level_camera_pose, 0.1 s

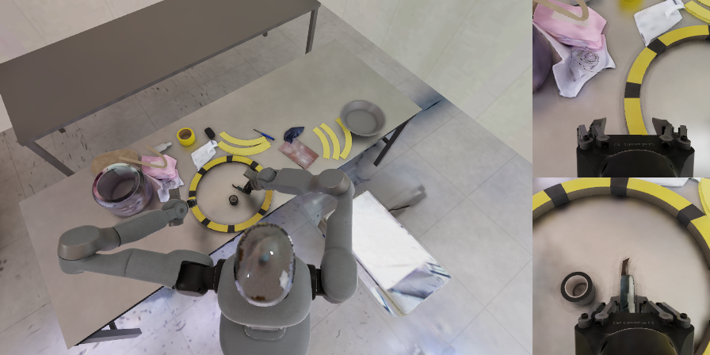R -128 1402 643, -43 87 23, 48 0 88, 23. L -402 1318 531, -11 87 48, 98 1 20, 71. Camera 1431, 0 89 45, 100 0 0
R468850411457587523548500588023 L399829383489587548598501520071

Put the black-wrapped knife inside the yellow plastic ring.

R468852411456587523547500588000 L399829383489587548598501520072
